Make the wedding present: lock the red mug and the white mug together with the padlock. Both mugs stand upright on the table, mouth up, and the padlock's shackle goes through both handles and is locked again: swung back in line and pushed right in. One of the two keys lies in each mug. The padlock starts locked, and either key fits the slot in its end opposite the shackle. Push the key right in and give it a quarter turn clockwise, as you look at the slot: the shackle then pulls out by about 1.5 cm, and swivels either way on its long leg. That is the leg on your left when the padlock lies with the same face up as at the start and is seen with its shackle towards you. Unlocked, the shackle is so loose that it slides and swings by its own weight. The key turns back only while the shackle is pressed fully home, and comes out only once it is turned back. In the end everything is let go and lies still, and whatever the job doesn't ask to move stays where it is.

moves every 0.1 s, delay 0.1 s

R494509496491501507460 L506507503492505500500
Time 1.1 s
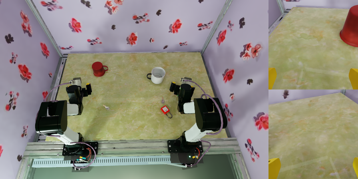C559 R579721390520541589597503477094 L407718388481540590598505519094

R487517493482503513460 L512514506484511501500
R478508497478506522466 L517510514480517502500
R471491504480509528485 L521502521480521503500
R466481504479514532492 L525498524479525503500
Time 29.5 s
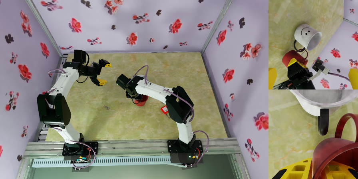C559 R501719367509594533598499478010 L460687388576559527537426556093

R508503497499502497490
R506502497
R504502497
R504501497
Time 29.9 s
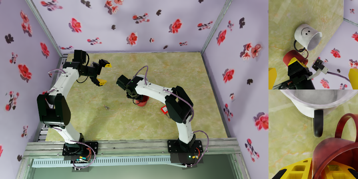C559 R502719367512593534597496477010 L460687388576559527537426556093

R502500498
hold
hold
hold
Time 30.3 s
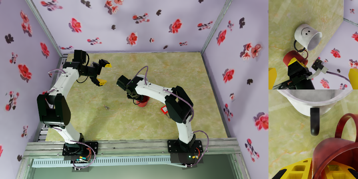C559 R503720366513594533597495477010 L460687388576559527537426556093

hold
R495503501499495499490
R490507502498490499490
R485509503498490499490
R482508504499492500490
R478504506500494502490
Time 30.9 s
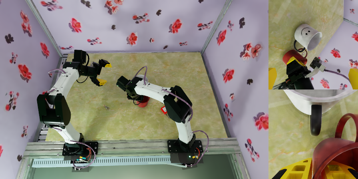C559 R503722366515594531598491481010 L460687388576559527537426556093

R478497507502496504490
R480496507502496505490
R484499506502497504490
R485502505502497504490
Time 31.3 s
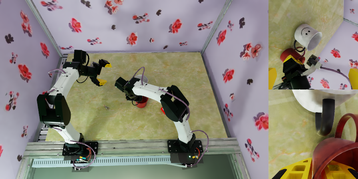C559 R501724366515594531598490483010 L460687388576559527537426556093

R484505505502497504490
R484504506502497505490
R485503506502497504490
R486503505502497504490
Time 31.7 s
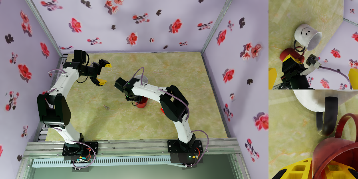C559 R501725366516594530598489483010 L460687388576559527537426556093

R487503505501497504490
R487503505501497504490
R487503504501497504490
R487503504501498504490
R489502503501498503490
R491502503501499503490
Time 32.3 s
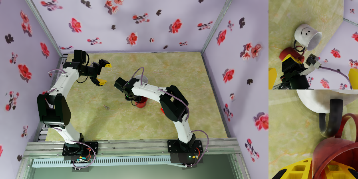C559 R500725367514594532598490484010 L460687388576559527537426556093

R492502502
R495503501
R497503500
R498503499
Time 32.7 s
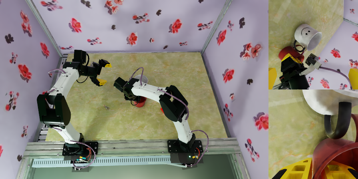C559 R499725368513594533599492485010 L460687388576559527537426556093

R498503499
R498502499
R498502499
R498502499
R499502499
R499502499
R499502499
R499502499
R499502500
R499502500
R499502500499500500530
R499502500499500500530
R500501499499500500523
R503491499
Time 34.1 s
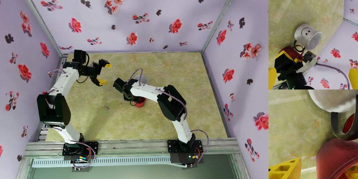C559 R497729367511594531599493486039 L460687388576559527537426556093

R504487500
R504487500
R503487501
R503488501
R503488500
R504489500
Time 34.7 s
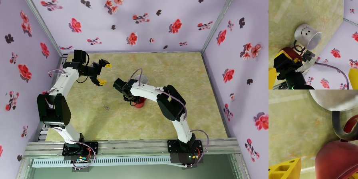C559 R497728367511594531599493486039 L460687388576559527537426556093

R506485495500501498500
R507482491499501496500
R506474487498501495500
R505467484498500495500
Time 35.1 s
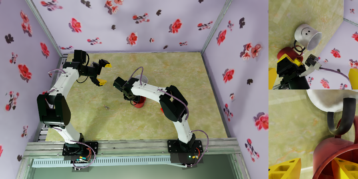C559 R497723366511594531599493486039 L460687388576559527537426556093

R504457486499501496500
R504451489500501497500
R504455494500502498500
R504462497501502498500
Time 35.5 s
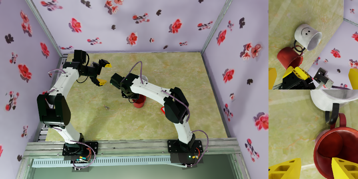C559 R495709364510594532599494487039 L460687388576559527537426556093

R506479497500501497500
R506491498499501497500
R506500497499501496500
R504502499499501497500
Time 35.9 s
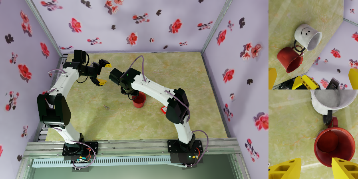C559 R495700363509594533599495486039 L460687388576559527537426556093

R502503500
R501503500
R501504501
R501505501
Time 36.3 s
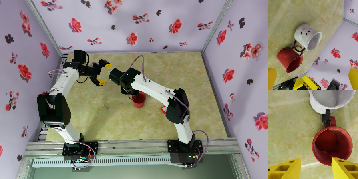C559 R496699363510594532599495486039 L460687388576559527537426556093

R501505501
R501505501
R500505501
R500505500
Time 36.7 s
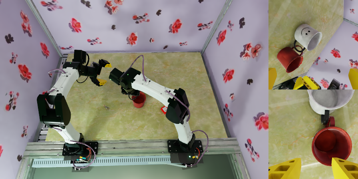C559 R496699363510594533599494485039 L460687388576559527537426556093

R500505500
R499505500
R499505500
R516505493493494495525 L495514488492499506460
R532506487486488492525 L490528476484497513460
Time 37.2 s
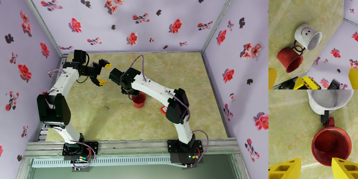C559 R496699363511594533599494485046 L460687388576559527537426556084

R549509482480482490513 L486540465477497519460
R561507478475478491500 L483545458474497522476
R568503476473475495500 L483547453473499524486
R568502473472473499500 L482549450472500526500
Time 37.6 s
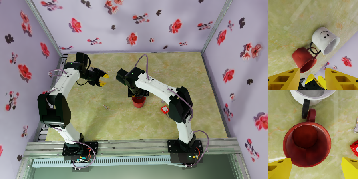C559 R510704360520596518598480501065 L457696380565574519545443568031

R566509470471471502500 L481549450472502527500
R563516469471470505500 L481549450472503527500
R559521470473471508500 L482548454473504526500
R555522473475472511500 L483546456474504524500
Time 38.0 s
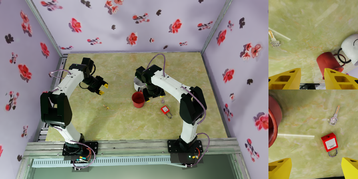C559 R533708355522597496594480527065 L453708369546589501557469576030

R540519479481476513500 L487536463478503520500
R527516485486479514500 L489528468481502516500
R511510489492484514500 L490519475485501512500
R503505492496489512500 L491514479487499509500
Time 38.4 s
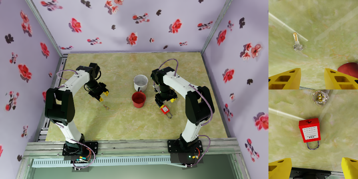C559 R550715349522595478588491547065 L452717361532594487565489575030

R498501495499494511500 L492511482488498507500
R496499495500497509500 L493509483489498506500
R496498495500498508500 L494509483489498506500
R496498494500499507500 L494509484489498505500
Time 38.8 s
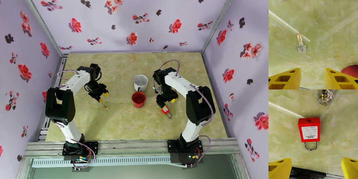C559 R551716349520595477584495553065 L451718361530594485565491575030

R496498494500500507500 L495508484489498505500
R496498494500500507500 L496507486491498504500
R497498495500500506500 L497503489494499503500
R498499497500500504500 L498501493497499502500
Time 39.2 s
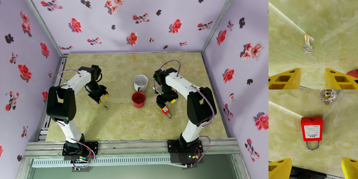C559 R550716348517596477584498554065 L450720358527594479564499576030

R498501499 L499500497
hold
hold
hold
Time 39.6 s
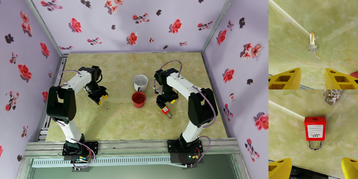C559 R550716348514596477584501554065 L450720356526594477564501577030

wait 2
R500514502502500500500
R499526504503500501500
R498524505504500501500
R498523506503500501500
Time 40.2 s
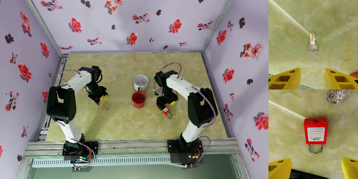C559 R550720346514596477584501554065 L450720356526594477564502577030

R498522505
R500520502
R500519501499500499500
R500518502
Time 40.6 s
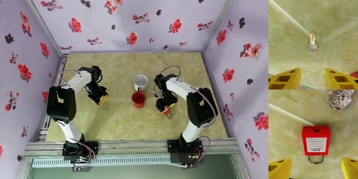C559 R550725347512597480584501554065 L450720356526594477564502577030

R500518501
R501516500
R501515500
R501515500497500498500
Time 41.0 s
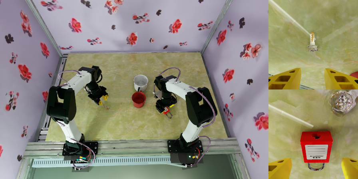C559 R550728347512597481584500554065 L450720356526594477564502577030

R501516498497500498500
R501517498496500498500
R501515498497500498500
R501512499497500498500
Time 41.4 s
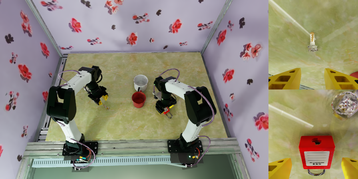C559 R550731346512597480584501554065 L450720356526594477564502577030

R501510499
R501508499
R501508498497500498500
R501507498497500498500
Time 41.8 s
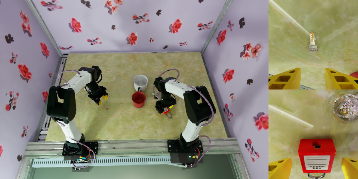C559 R550732347512597480584501554065 L450720356526594477564502577030

R501508498497500498500
R501506499
R501503500
hold
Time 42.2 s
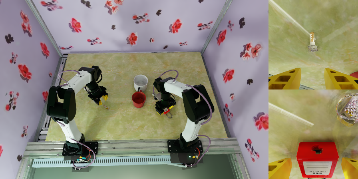C559 R550733346514596477584501554065 L450720356526594477564502577030

hold
hold
R500500500500500500460
R500500500500500500460
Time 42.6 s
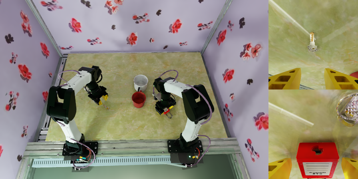C559 R550734346514596477584501554055 L450720356526594477564501577030

R500500500500500500460
R500500500500500500463
R500500500500500500462
R500500500500500500462
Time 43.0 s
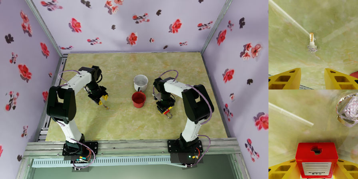C559 R550734346514596477584501554038 L450720356526594477564501577030

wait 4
R497487495500503500490
R494474490499507500490
R483470484500516502490
R471467480502525504490
R461471474503535505490
R456477469502542505490
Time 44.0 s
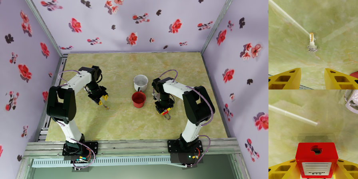C559 R546730343510597477591500542038 L450720356526594477564501577030

R460487466500545503490
R464496465498545501490
R474502474498537500490
R480505483499530500490
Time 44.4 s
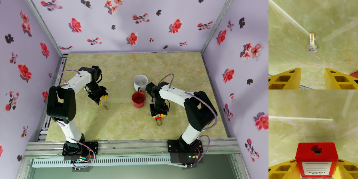C559 R534729333502597475600500507038 L450720356526594477564501577030

R487503491500520502490
R490501495500513502490
R492498497501508503490
R493496498501505503490
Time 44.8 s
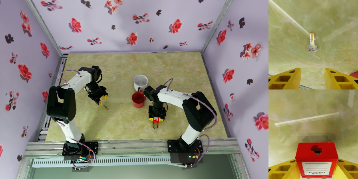C559 R532731330499596473599498488038 L450720356526594477564501577030

R495496497500503503490
R495495496500502503490
R496495496500501503490
R496495497
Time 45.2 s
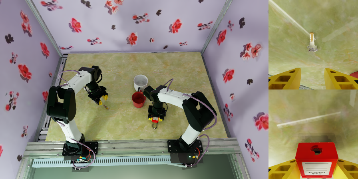C559 R531731330498596473599498485038 L450720356526594477564501577030

R497495499
R498495500
R499497500
hold
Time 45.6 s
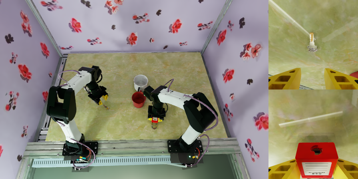C559 R530730330496596474599500485038 L450720356526594477564501577030

hold
R501503500
R501506500
R501508500
R500510501
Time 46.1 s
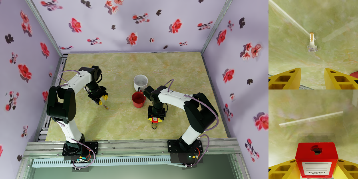C559 R530730329496596474599500485038 L450720356526594477564501577030

R500511501
R500511502
R500510501
R500508502
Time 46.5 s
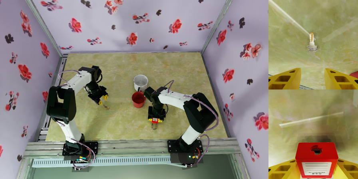C559 R530732329495597475599501485038 L450720356526594477564501577030

R500507501
R500507501
R501507500
R501507500
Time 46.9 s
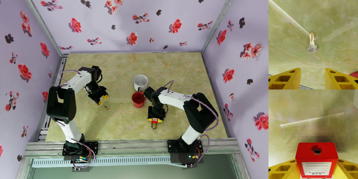C559 R530732330494597475599502485038 L450720356526594477564501577030

R501506500
R501505500
R501503500
hold
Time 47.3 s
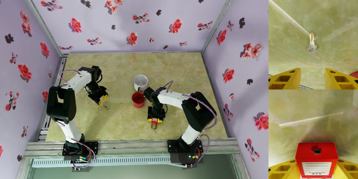C559 R530734330495597474599501485038 L450720356526594477564501577030

hold
R501501500500500500527
R501501500500500500527
R501501500500500499525
hold
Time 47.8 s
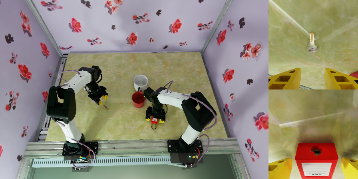C559 R530734330495596474599501485064 L450720356526594477564501577030

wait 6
R500486501501500501500
R499473502
R491459513509500508500
R482447525518500516500
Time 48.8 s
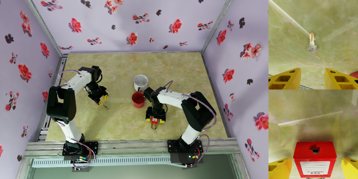C559 R530732330496596474599500485065 L450720356526594477564501577030

R474442537528499524500
R468441545533498529500
R463441552538498533500
R459438557542497536500
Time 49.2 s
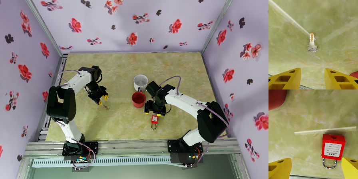C559 R524718338477597497597523488065 L450720356526594477564501577030

R459435557544496537500
R460433555546495537500
R461431554546495536500
R462426552548495535500
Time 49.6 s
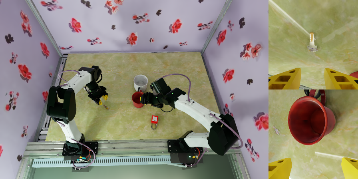C559 R516706351449581529585552503065 L450720356526594477564501577030

R465424549547495533500
R468423544547495532500
R475432536541496527500
R480441528535496522500
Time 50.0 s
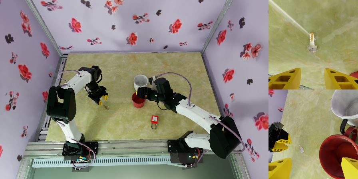C559 R508696362432553550570567525065 L450720356526594477564501577030

R486453520526497516500
R490464514519497511500
R494470509515498509500
R496474507512498507500
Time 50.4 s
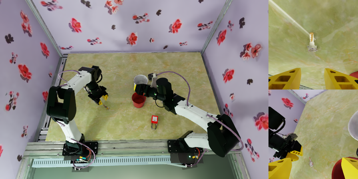C559 R504690366426537556562569537065 L450720356526594477564501577030

R497477506511498506500
R497478506510498506500
R497478506510498506500
R497480505509499505500
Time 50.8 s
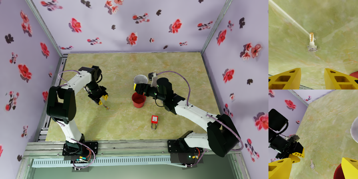C559 R504688367425534557561569539065 L450720356526594477564501577030

R497484503507499504500
R498488502505500503500
R498492501503500502500
R499496501
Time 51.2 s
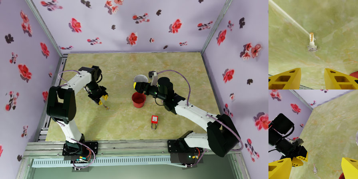C559 R503684368423528558558569544065 L450720356526594477564501577030

hold
hold
hold
hold
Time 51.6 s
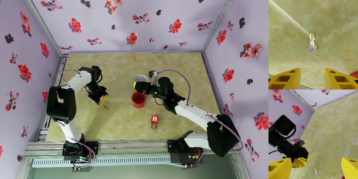C559 R503683368423527558557569544065 L450720356526594477564501577030

L498511502505500506500
L497522504510499511500
L497520505510499510500
L498520508509498508500
L497519512509497506500
